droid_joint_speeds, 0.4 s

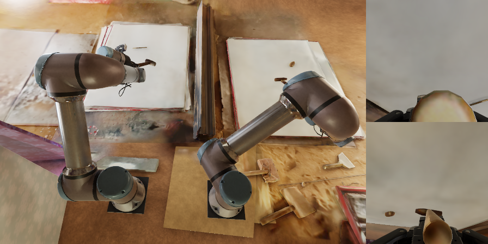R joints 29 -35 84 -159 -39 -68, 663 -718 123, 79 19 -58, -27 96 -5, 21. L joints 93 -48 95 -173 -106 25, 781 318 178, 58 -25 -77, 44 90 5, 26. Camera -179 -40 1082, 52 3 -85, 5 -100 0

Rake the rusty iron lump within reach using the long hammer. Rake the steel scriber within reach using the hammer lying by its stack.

[0.37, 0.47, -0.80, -0.41, -0.77, 1.31, 1.00, -0.05, 0.53, -0.97, 0.26, 0.37, -0.53, 1.00]
